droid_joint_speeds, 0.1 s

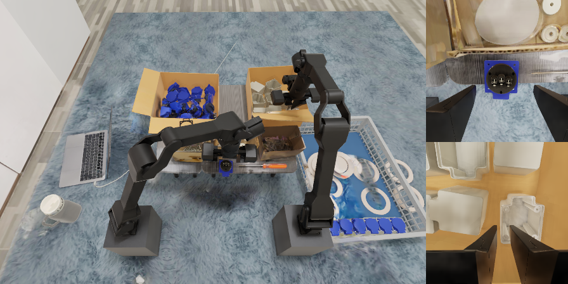R joints 0 128 119 -76 0 -5, 454 -307 92, 9 1 -100, 9 -100 0, 13. L joints -61 119 99 -68 -7 -59, 215 -37 72, 13 2 -99, -3 -100 -3, 64. Camera -197 15 822, 55 0 -84, 0 -100 0

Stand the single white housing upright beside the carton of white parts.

[0.00, 0.00, 0.00, 0.00, 0.00, 0.00, 0.84, 0.04, -0.02, -0.03, -0.02, 0.13, 0.02, 0.25]
